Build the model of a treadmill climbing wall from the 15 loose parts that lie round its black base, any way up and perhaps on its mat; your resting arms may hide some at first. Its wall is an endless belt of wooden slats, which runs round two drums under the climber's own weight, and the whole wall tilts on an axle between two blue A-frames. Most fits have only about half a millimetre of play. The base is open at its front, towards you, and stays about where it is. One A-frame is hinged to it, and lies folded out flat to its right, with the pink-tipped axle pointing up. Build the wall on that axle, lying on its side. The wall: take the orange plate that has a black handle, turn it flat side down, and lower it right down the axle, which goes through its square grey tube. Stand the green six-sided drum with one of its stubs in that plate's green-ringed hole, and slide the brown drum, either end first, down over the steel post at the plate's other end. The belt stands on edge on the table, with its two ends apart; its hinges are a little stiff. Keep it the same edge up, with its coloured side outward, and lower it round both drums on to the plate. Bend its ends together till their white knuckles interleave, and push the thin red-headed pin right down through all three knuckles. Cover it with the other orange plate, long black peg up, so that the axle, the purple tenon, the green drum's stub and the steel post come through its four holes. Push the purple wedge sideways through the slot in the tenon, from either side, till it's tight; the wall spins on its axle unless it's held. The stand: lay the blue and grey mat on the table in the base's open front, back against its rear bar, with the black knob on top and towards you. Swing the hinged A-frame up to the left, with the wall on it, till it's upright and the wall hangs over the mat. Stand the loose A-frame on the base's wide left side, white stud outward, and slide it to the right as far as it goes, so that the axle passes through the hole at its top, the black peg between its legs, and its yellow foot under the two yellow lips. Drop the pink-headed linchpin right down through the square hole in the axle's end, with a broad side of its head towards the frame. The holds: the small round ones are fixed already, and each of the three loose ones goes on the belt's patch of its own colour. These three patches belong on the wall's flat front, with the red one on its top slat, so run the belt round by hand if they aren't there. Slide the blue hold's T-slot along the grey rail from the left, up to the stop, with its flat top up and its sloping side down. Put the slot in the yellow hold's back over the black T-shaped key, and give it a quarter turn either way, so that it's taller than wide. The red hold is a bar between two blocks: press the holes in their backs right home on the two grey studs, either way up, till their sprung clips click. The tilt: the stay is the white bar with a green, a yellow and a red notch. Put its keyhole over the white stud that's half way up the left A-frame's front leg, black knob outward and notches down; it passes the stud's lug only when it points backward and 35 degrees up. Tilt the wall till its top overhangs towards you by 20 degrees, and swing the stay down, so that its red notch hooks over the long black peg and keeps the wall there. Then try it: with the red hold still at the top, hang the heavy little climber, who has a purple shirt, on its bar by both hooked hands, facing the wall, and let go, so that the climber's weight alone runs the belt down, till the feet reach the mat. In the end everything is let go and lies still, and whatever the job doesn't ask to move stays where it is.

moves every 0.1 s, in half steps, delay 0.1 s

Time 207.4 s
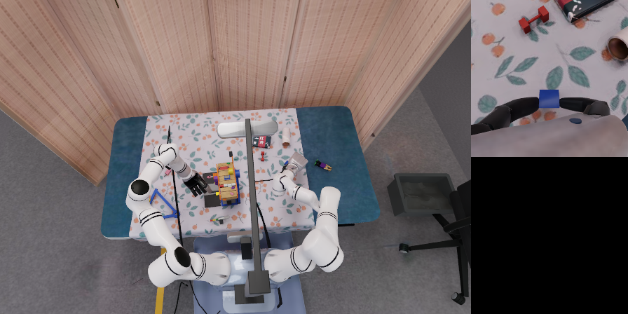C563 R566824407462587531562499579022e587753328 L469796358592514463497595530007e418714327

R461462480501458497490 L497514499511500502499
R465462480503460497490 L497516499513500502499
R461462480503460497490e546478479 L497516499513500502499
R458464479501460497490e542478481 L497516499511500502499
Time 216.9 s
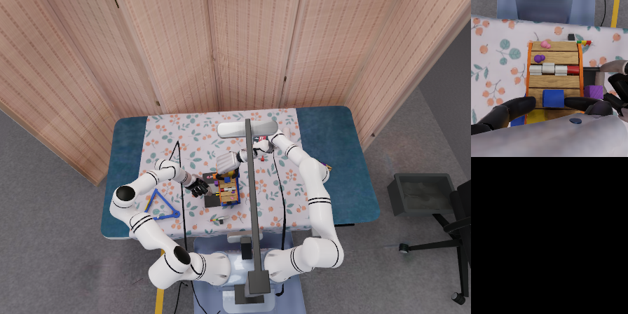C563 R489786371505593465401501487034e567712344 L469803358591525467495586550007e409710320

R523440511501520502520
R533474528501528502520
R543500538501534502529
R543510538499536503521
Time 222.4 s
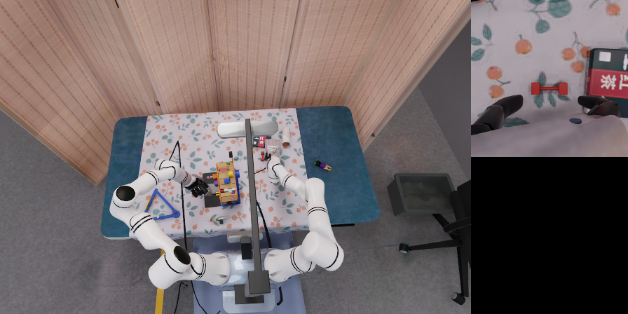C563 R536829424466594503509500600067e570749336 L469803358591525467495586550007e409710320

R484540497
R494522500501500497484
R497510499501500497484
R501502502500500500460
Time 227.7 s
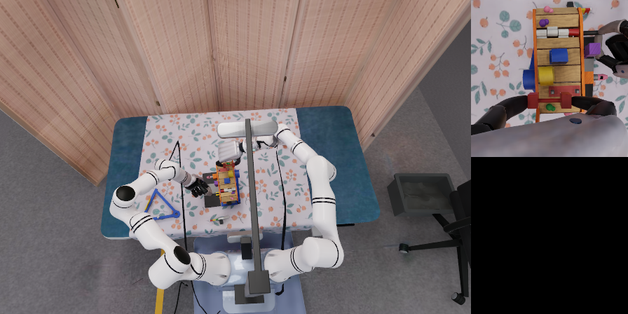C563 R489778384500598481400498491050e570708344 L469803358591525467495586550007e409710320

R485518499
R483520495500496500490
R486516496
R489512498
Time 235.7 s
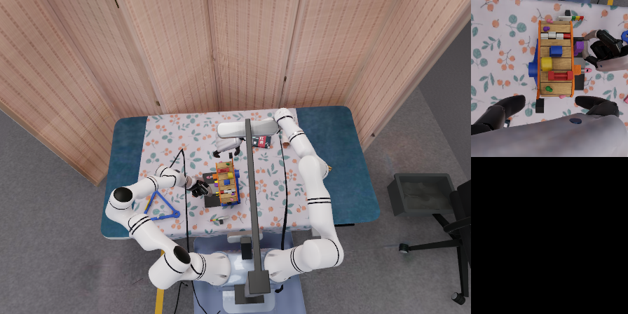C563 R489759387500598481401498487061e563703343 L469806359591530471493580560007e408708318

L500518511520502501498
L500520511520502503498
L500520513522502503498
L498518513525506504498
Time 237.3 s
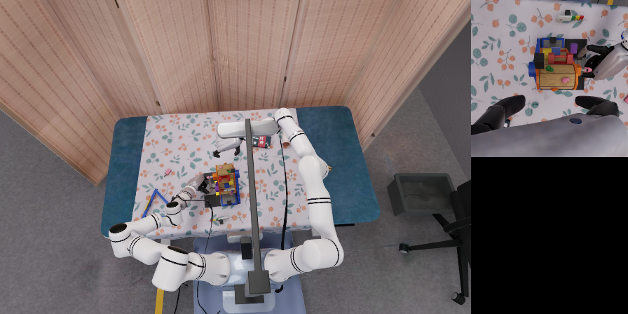C563 R489759387500598481401498487061e563703343 L467819372587548496489527596007e399744296

L499506522520500501498
L499504520517500500498
L500504517515500501498
L500502511511500500498
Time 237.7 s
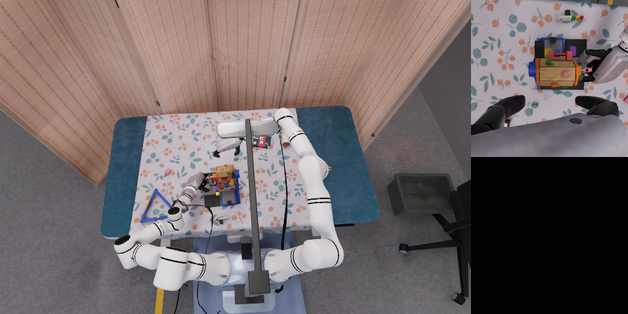C563 R489759387500598481401498487061e563703343 L466820376587550503489513598007e402754289

L500502511511500500498
L500502513513500500498
L499502509508500499498
L499502509506500500498
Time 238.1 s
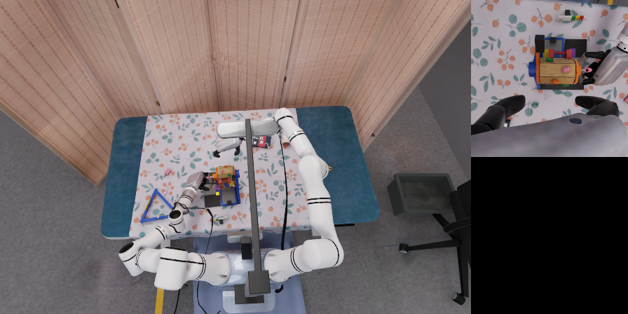C563 R489759387500598481401498487061e563703343 L466820378586550507488505599007e405759284

L500502511509500501498
L501502508506500500498
hold
hold
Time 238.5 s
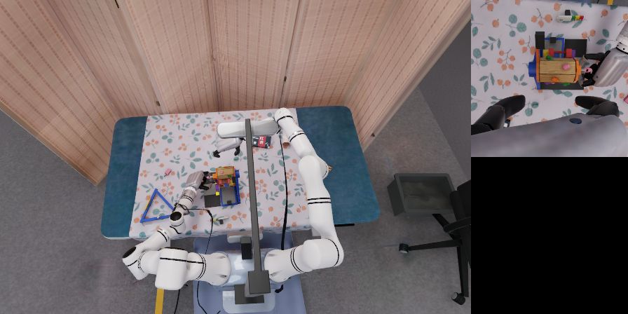C563 R489759387500598481401498487061e563703343 L466820380586551510488500599007e407762281

hold
hold
L502502499499502498514
L502502499499502498507
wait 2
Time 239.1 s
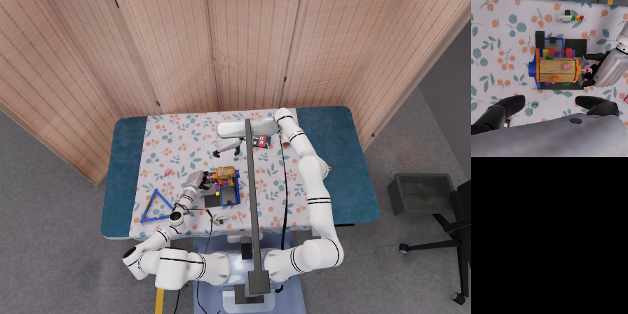C563 R489759387500598481401498487061e563703343 L466820380586550510488500599007e408763281

hold
hold
L499498498500500500515
L497496497500500500515
L480486497500502500508
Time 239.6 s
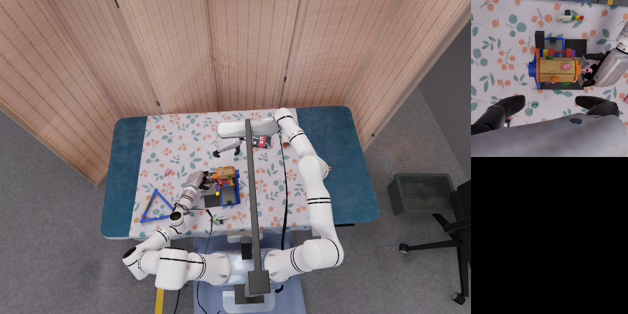C563 R489759387500598481401498487061e563703343 L466820380586550510488501599013e407762281

L461480497
L441484489499498509500
L434492481498498518500
L450500486499500515500
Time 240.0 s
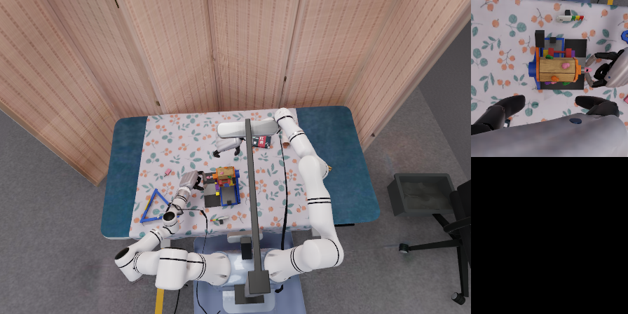C563 R489759387500598481401498487061e563703343 L458817378584553510488501599015e402757279

L453506481499498522508
L447510470497498533508
L435504468494496538513
L434494468496496537511
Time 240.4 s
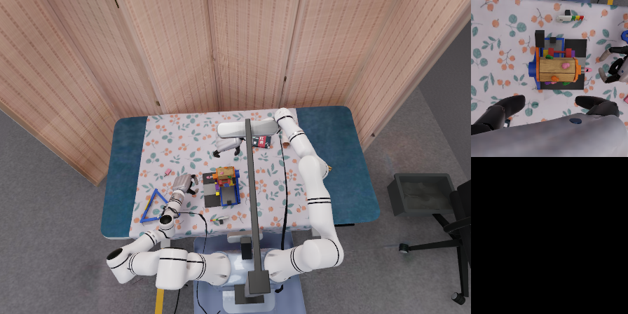C563 R489759387500598481401498487061e563703343 L447818372572568510487500599022e398751278

L460492482500498523507
L458492479497498522500
L447488470496498531500
L457490479498496524500
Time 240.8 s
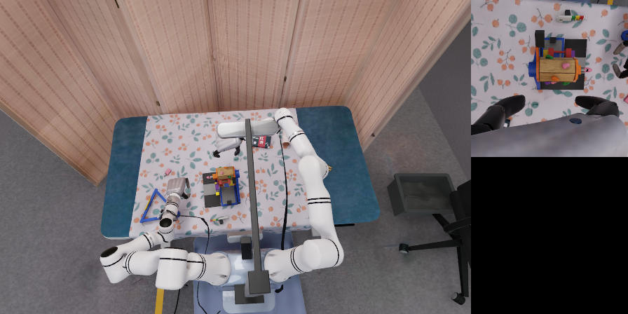C563 R489759387500598481401498487061e563703343 L437817367556582509485499599028e395745278

L458492479498496524500
L447492470496498531500
L458492479497498522500
L456498478497498522500
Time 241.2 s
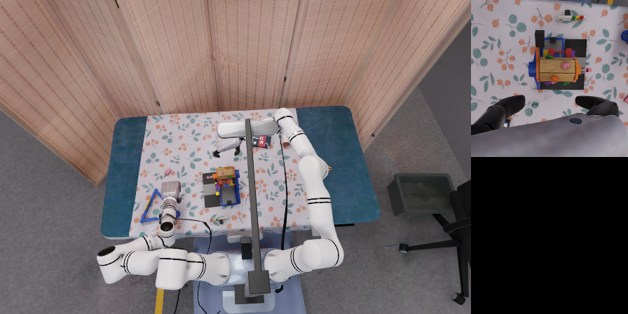C563 R489759387500598481401498487061e563703343 L428815362539592508483499599028e393743278

L444502469496498531500
L458502477498496524500
L462506477497496522500
L453512470496498529500
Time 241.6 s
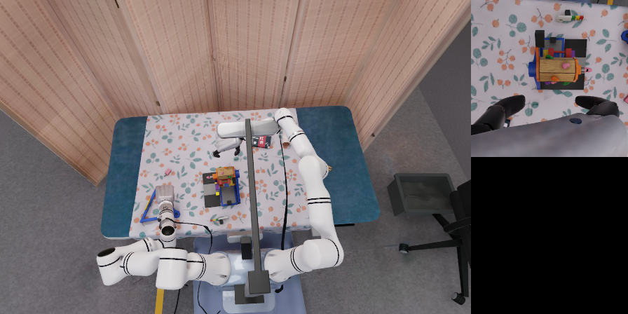C563 R489759387500598481401498487061e563703343 L419816356521597506481498598028e393743277

L462512475495498523500
L463516475495498523500
L455522469496498531500
L463520475497498522500
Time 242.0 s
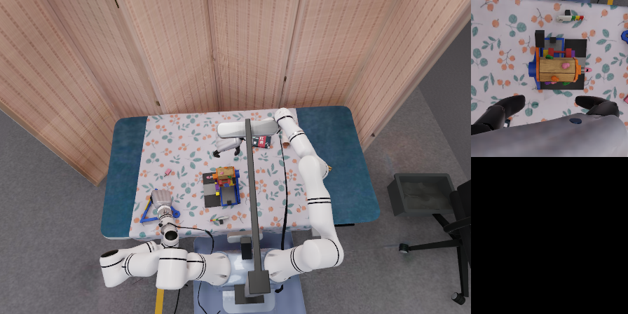C563 R489759387500598481401498487061e563703343 L410819350502600503480498598028e395746275

L470518477497498520500
L466518476496498525500
L470520475497498522500
L483510487498500513500
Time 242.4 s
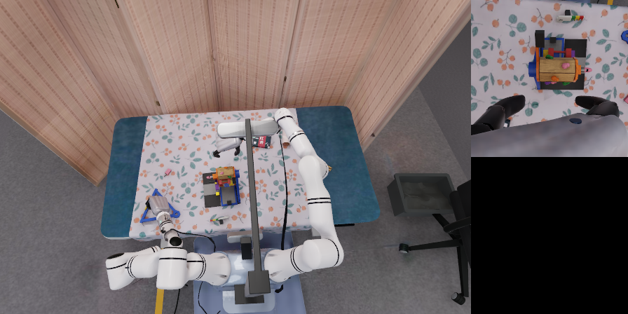C563 R489759387500598481401498487061e563703343 L402823344485599500479497598028e398751274

L486510490498500511500
L483510489498500513500
L485510488498500511500
L488508491499500509500
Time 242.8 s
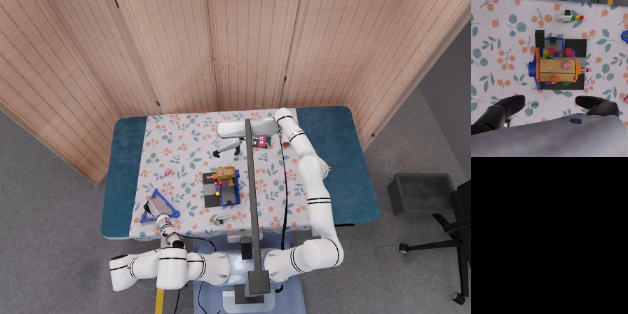C563 R489759387500598481401498487061e563703343 L399825341476597498478497598028e399754273

L491506493499500509500
L491506493498500507500
L491506493498500507500
L491506493499500509500
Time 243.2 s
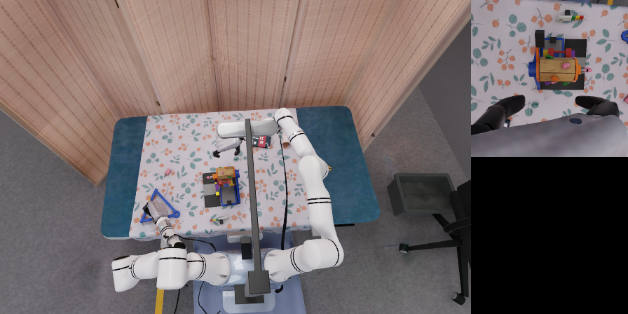C563 R489759387500598481401498487061e563703343 L397826339470595496478497598028e401755273

L494506496
L498502501
hold
hold
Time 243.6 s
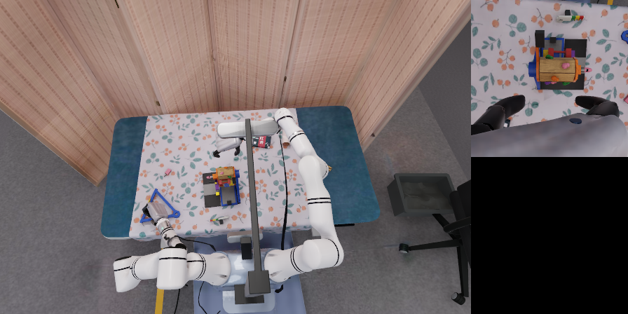C563 R489759387500598481401498487061e563703343 L396827338467594496478497597028e402757272

hold
L494518502
L487538500
L487542498
L489538500
L492524501500500500484
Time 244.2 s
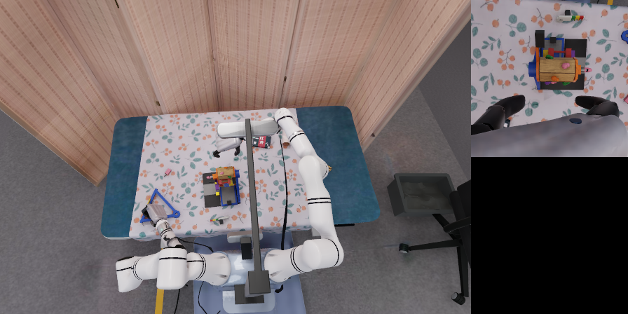C563 R489759387500598481401498487061e563703343 L393834338467594496478496597028e403758272

L496512501500502500484
L499504503500502500478
L498502501500500500486
L498502501500500500493
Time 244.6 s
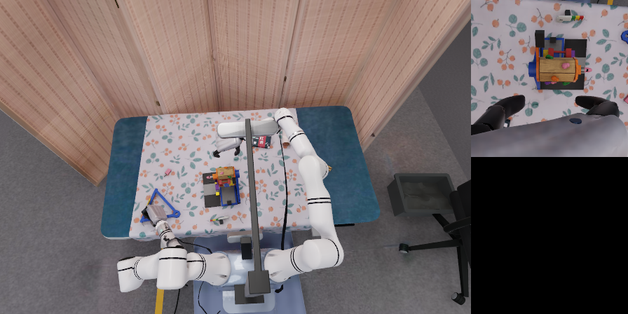C563 R489759387500598481401498487061e563703343 L392836338468595496478496598012e404759272

L498500501500500500493
L501500502500500500493
L501480502
L500460500
L494450500
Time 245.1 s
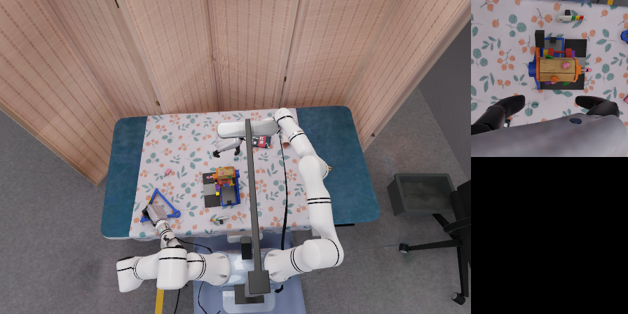C563 R489759387500598481401498487061e563703343 L393834338468595496479497598012e403758272

L493450498
L496470499
L496490499
L496498499
